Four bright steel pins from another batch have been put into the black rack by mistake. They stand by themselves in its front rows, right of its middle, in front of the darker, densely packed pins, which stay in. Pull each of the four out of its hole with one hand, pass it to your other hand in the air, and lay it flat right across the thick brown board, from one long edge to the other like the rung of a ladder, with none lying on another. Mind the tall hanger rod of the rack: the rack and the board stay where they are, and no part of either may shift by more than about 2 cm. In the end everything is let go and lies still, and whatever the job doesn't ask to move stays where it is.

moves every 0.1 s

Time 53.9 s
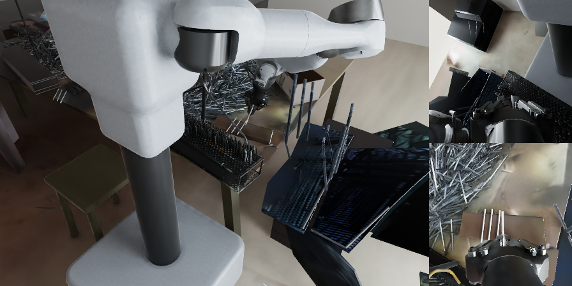C539 R536677512485594531592525471003e579558419 L498621468542581460413548506015e383549532

R503517507496505499498e492502520
R503515505497504499498
R502513505498503500498
R501512502497503500498
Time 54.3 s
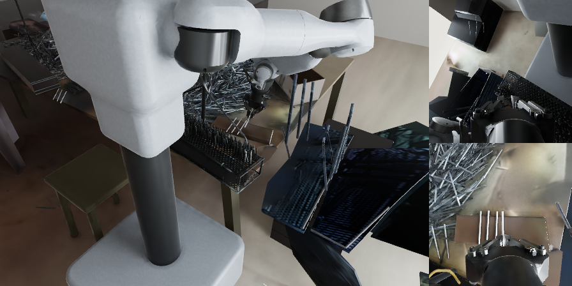C539 R536683514486595527591523466003e576560425 L498621468542581460413548506015e383549532

R501509502498502499498e494499513
R501507502498502500498e495497511
R502506502
R503506503499502499498
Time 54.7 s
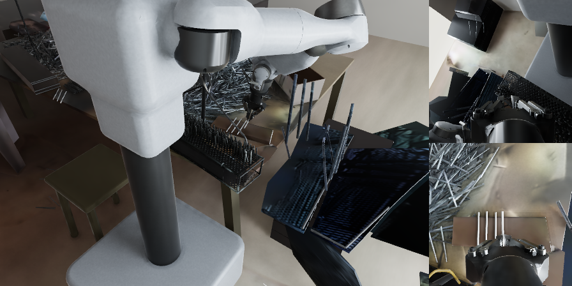C539 R536685515487596526590522463003e574560429 L498621468542581460413548506015e383549532

R501508501
R500507501499502500498
R501504500e497497506
R501502500e498495505
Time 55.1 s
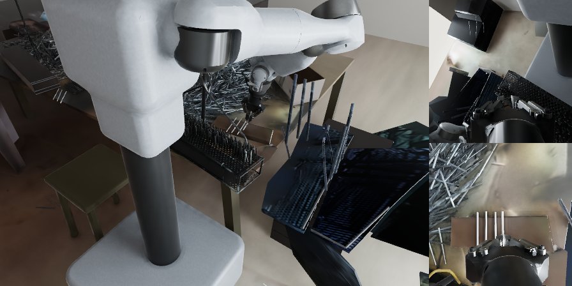C539 R535687516488596525590521461003e573560431 L498621468542581460413548506015e383549532

R502500501
hold
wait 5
R501507500
R501513501
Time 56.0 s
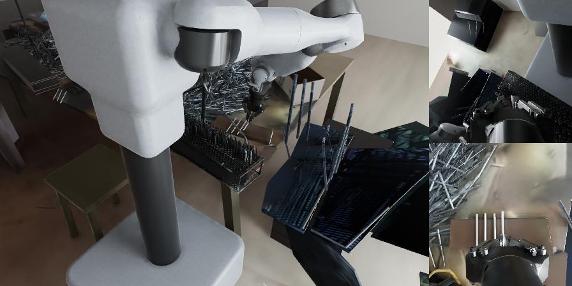C539 R536688516488596525590521461003e573560432 L498621468542581460413548506015e383549532

R501517499
R501516500
R501510499499501500514
R500504499499501500514
